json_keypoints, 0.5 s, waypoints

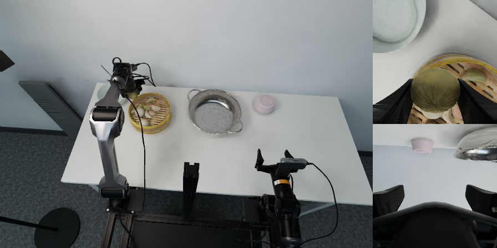R 186 -297 187, 97 1 -25, -3 100 -4, 99. L 478 339 124, 21 7 -98, 52 -85 5, 49. Camera -188 26 981, 52 3 -86, 8 -100 1
{"right": {"points": [70.0, -298.3, 217.3, 187.7, -356.1, 189.7, 184.5, -237.1, 184.4]}, "left": {"points": [452.5, 330.4, 241.3, 495.9, 309.4, 126.1, 459.7, 368.1, 122.4]}}

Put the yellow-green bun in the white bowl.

{"left": {"points": [506.8, 450.5, 208.0, 550.4, 435.4, 93.5, 544.5, 493.4, 98.5]}}
